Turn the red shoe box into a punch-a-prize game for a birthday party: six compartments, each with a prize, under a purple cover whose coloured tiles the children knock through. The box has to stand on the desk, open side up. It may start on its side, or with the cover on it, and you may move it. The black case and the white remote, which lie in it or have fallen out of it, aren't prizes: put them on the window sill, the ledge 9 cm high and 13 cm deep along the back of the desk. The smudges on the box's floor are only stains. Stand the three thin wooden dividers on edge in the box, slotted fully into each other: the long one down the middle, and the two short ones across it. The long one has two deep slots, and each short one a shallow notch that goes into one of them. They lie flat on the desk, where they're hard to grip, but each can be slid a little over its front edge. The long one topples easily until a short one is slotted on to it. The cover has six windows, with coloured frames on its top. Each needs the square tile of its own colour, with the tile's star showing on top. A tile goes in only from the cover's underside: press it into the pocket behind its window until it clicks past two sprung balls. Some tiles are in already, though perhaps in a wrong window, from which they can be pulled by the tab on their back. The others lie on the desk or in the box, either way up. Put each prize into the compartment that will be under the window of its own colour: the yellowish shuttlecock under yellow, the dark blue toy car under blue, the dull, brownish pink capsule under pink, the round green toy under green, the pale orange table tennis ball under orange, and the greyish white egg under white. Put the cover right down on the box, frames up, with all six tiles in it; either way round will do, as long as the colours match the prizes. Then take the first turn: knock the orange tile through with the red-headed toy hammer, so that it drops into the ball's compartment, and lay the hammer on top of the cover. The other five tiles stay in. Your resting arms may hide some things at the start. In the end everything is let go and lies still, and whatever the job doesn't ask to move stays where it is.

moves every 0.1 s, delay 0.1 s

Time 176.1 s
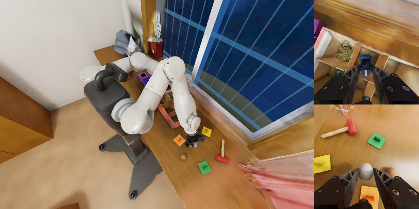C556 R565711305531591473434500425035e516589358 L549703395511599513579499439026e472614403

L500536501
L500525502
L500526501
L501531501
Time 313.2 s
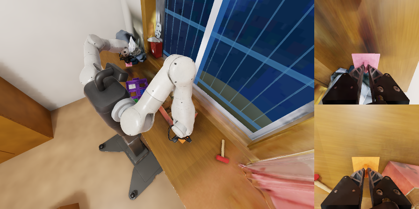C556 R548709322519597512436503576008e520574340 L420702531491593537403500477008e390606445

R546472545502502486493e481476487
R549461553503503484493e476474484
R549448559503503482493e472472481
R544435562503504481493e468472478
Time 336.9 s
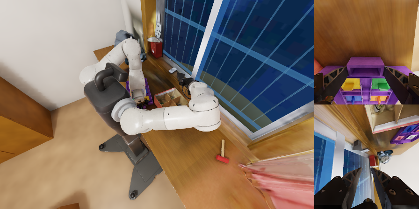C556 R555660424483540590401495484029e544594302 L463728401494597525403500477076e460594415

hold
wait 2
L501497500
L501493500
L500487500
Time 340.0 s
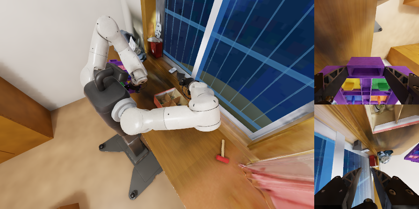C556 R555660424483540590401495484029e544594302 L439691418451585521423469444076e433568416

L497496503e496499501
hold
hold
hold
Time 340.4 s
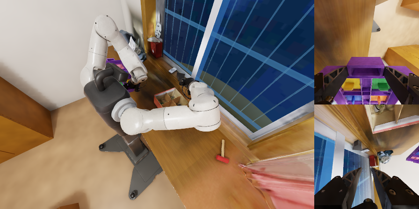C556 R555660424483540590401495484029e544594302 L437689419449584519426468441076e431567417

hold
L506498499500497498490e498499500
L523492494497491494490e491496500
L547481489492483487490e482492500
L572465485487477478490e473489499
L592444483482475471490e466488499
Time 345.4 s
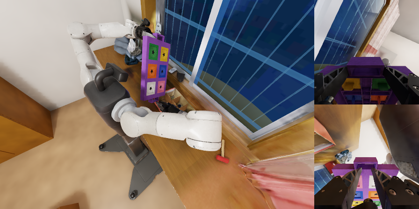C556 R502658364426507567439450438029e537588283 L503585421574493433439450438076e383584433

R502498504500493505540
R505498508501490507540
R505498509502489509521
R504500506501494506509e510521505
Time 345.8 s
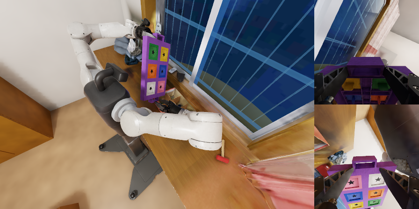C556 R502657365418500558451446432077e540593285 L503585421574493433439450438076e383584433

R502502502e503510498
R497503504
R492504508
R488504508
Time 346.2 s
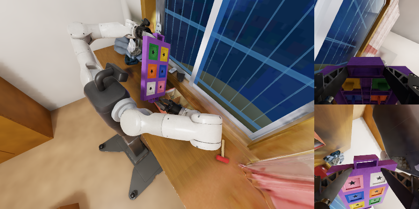C556 R502658367417498556455445430082e542598286 L503585421574493433439450438076e383584433

R492502504e501507497
R494499498e498505489
R494495495
R495496496
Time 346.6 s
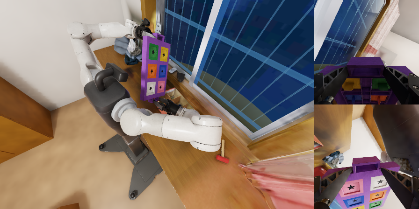C556 R499658368417497555455444430082e542599285 L503585421574493433439450438076e383584433

R497499499500504497500
R498500501499508494500
R495499502499509493500
R494500504499508494500e490490487
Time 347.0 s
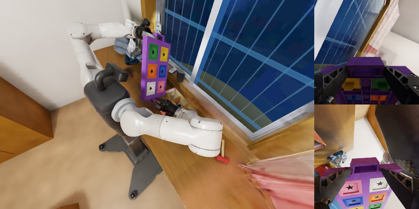C556 R498658368421503562447447434082e540596281 L503585421574493433439450438076e383584433

R493500504499507495500e492491491
R496499502500504497500
R496500502
R497502504
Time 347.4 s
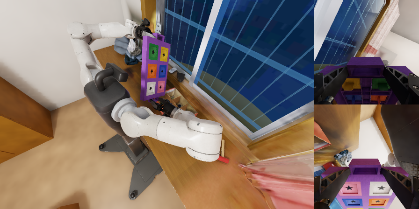C556 R496658370427508568438450439082e537593278 L503585421574493433439450438076e383584433

R496502504
R497501502
R497501502
R497502502
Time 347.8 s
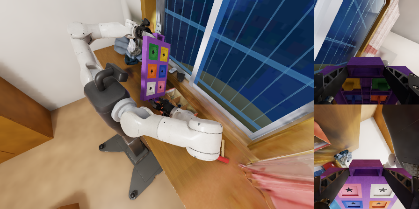C556 R495659371427508568438450439082e537594278 L503585421574493433439450438076e383584433

R496502502
R496502503
R496501503
R497501503
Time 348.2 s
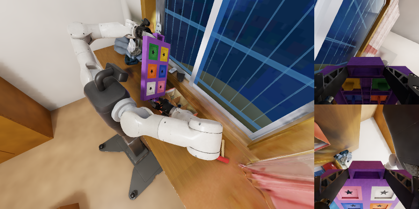C556 R493659372427508568438450439082e538595279 L503585421574493433439450438076e383584433

R497501502
R498498503
R499495505
R500496504500500501460
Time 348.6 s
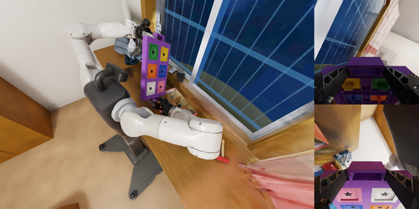C556 R493659373427508567439450439082e539595279 L503585421574493433439450438076e383584433

R500497503501500501460
R501498502501500500460
R501498502500500500460
R501498502500501500460
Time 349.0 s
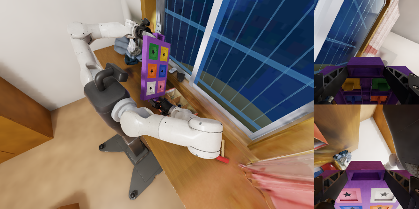C556 R492659374426508567439449439076e539595280 L503585422574493433439450438076e383584433

R501498502
R502498502
R502498502
R502498502
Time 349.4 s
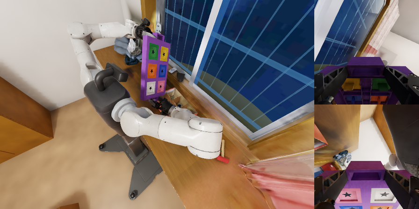C556 R492659373426508567439449439076e539595280 L503585421574492433439450438076e383584433

R502498502
R502498502
R502498502
R502498502
R502498502
R501499502
R501499502
R501499502
R502499502
R502499502 L500501499500500500514
R501499502 L500501499500500500507
R501499502 L500501499500500500506
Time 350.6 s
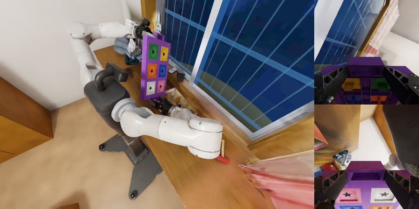C556 R492659374426508567439449439076e539595280 L503585422574492433439450438078e383584433

hold
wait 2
L501492506
L501483512
L496484518
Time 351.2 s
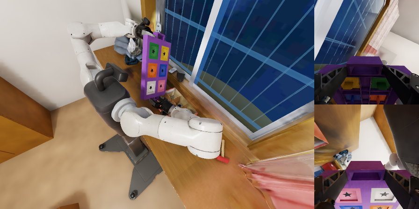C556 R493658374427508568439450439076e539595280 L503584422573493432439449439081e383584433

R499502498 L491488521
R499502498 L490493519
L492493516
L493494513
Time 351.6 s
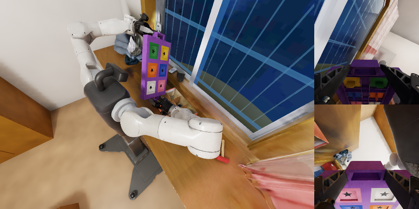C556 R493658374427508568439449439076e539595280 L500581427573493432439449439082e383584433

L494494512
L495494511
L495494510
L495496510
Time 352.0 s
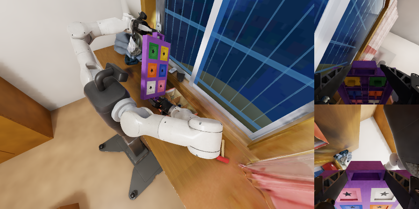C556 R493658374427508568439449440076e539595280 L498580430573493432439450439082e383584433

L495496511
L497496509
L499497506
L500498505
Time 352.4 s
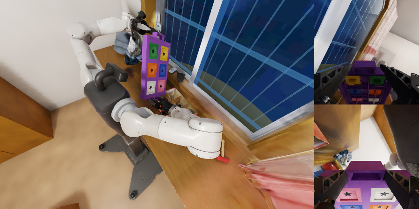C556 R493658374427508568439449440076e539595280 L496579432573493432439450439082e382585434

L500498504
L500498504
L500498504
L500497504
L500497504
L500498504
L500498504
L500498504
L500498503
L500498503
L500499502
L500499502
L500499502
L500499502
L500499502
L500499502
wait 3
L504511502502499503500e502498500
L511543509506496512500e507494499
L514586519513493524500e514488498
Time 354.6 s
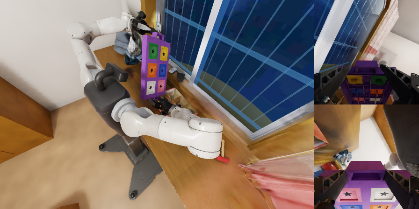C556 R493658374427508568439449439076e539595280 L498583434575497434442449436082e383584433

L504621531520491534500e521484496
L483641543525491541500e526482495
L454643555528493545500e529481494
L424630565530495546500e531482492
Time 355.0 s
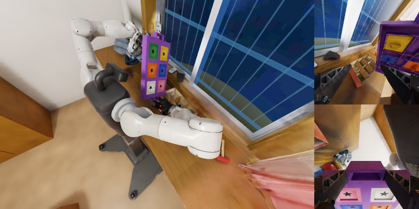C556 R493658374427508568439449439076e539595280 L494634449569554452478452415082e391578431

L403602571530497545500e530483490
L393570568528499542500e528485489
L400539560524501536500e524488490
L419517545518501528500e518491492
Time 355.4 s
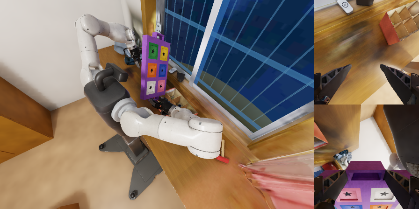C556 R493658374427508568439449439076e539595280 L455672478521597487501487401082e403571428

L451505526510501517500e512495495
L481501509504501507500e505498498
L496500502
hold
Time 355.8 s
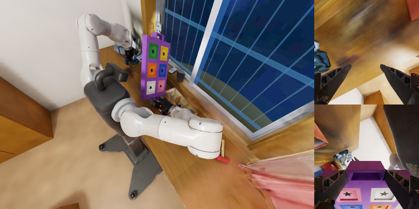C556 R493658374427508568439449439076e539595280 L437675487500600500501500400082e407569426

hold
hold
R508509497499498495490e500496503
R531529490494495481490e497483511
R563547482487494466490e491467518
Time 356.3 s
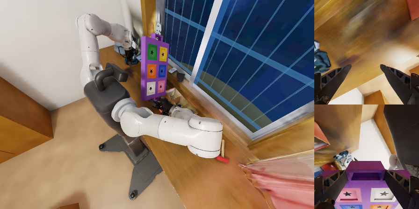C556 R495662373425514565437452438076e538592281 L437675487500600500501500400082e407569426

R590546474483494458490e485459520
R597530471484496459490e482462518
R573511479490498472490e486474512
R534502491496500488490e494489505
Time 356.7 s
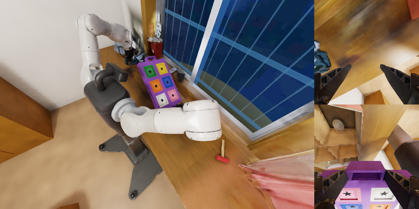C556 R526677362440562551424477440076e533580288 L437675487500600500501500400082e407569426

R509500498
hold
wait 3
R503501503498501498490e499498503
R506506510495503494490e497493508
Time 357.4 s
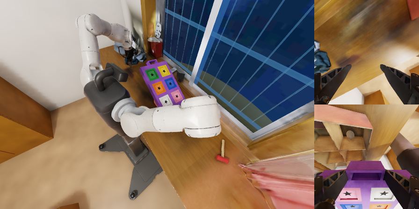C556 R532678361445568549422480441076e532576290 L437675487500600500501500400082e407569426

R510511517491505487490e495488515
R513516518487505482490e492485520
R516516517486504477490e490483523
R519514514487503475490e489484524
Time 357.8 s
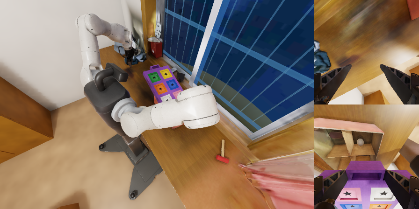C556 R538683367466584542414490450076e529572295 L437675487500600500501500400082e407569426

R517510509489501476490e489486522
R515506506491500479490e490489518
R508503503494499487490e494493512
R501501502498499495490e498498505
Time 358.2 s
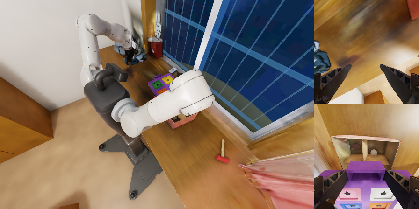C556 R546686370496596529413510452076e525567303 L437675487500600500501500400082e407569426

R499502500
hold
hold
hold
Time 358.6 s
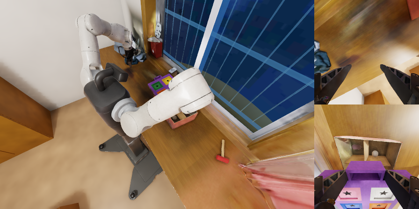C556 R547686371498596528413512452076e525567304 L437675487500600500501500400082e407569426

R502503495
R505504490
R506505487
R505504489
R505504489501500501490
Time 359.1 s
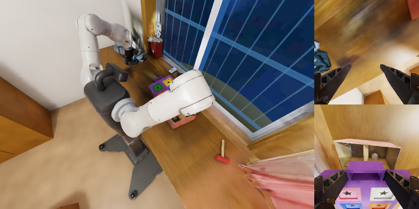C556 R548688367498596528413512451076e526567302 L437675487500600500501500400082e407569426

R506504488
R507504487
R508503488
R508504488
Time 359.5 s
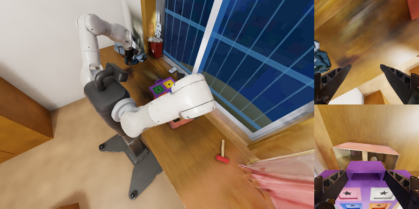C556 R550690362497596528414512451076e526568300 L437675487500600500501500400082e407569426

R507503490
R507504490501500500490
R508504490
R508506488
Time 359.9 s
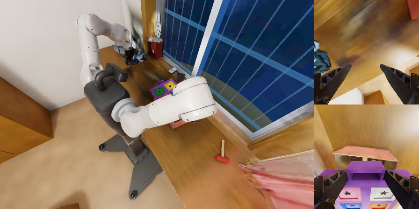C556 R552692358497596529414512451076e527569298 L437675487500600500501500400082e407569426

R508506489
R508506488501500500490
R507505489
R505509494
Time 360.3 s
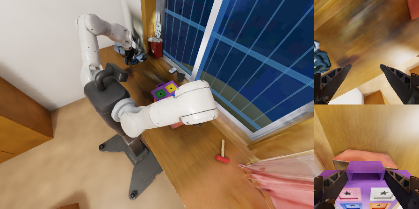C556 R555694353496595530414512450076e528571296 L437675487500600500501500400082e407569426

R503512499
R501515500
R501509501
R506503500
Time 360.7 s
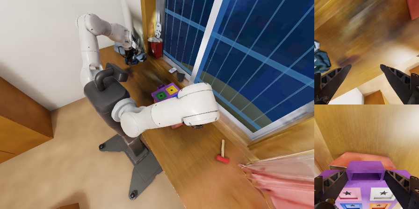C556 R556699352497595530414512451076e531573296 L437675487500600500501500400082e407569426

R511500500
R512500499
R510500499
R508501500500500501490
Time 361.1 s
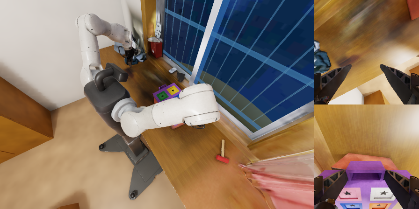C556 R559699352496595530414512451076e532575297 L437675487500600500501500400082e407569426

R507501500
R506503501499501503490
R505505501499501504490
R504504502
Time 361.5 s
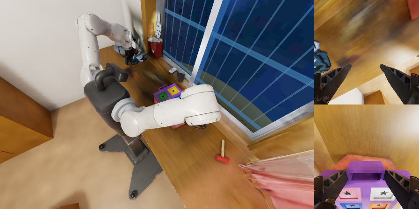C556 R560701352493596528414508450076e533576298 L437675487500600500501500400082e407569426

R503504502499501502490
R503504502499501503490
R503505502499501503490
R503504501499500502490
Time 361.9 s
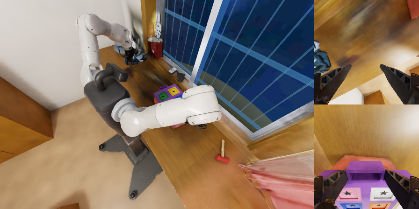C556 R560703352489596527413504451076e535579299 L437675487500600500501500400082e407569426

R502503501499500502490
R502503501
R502504502
R501504502
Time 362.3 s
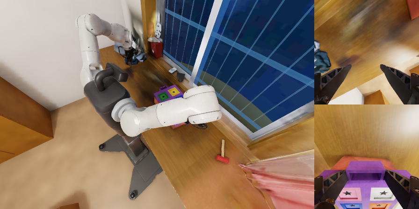C556 R560704352486596525413501450076e537580301 L437675487500600500501500400082e407569426

R501504501
R501504501
R501504501
R501504501500500501490
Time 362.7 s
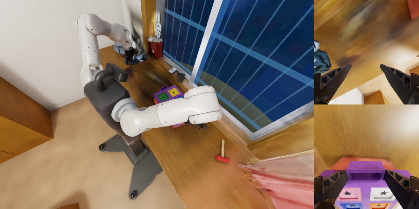C556 R560706352486596526413501451076e537582301 L437675487500600500501500400082e407569426

R501504501
R501503500
R501502500
R501502500
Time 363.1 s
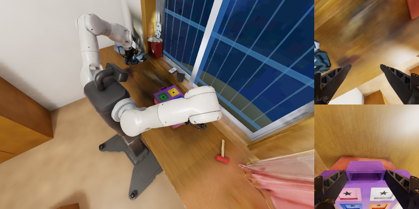C556 R560706352485596525413500450076e538582302 L437675487500600500501500400082e407569426

R501502500
R501502500
R501502500
R501502500
R501502500
R501502500
R501502500
R501502500
R501502500
R501502500
R501501500500501500514
R501500500500501500507
R501500500500501500506
hold
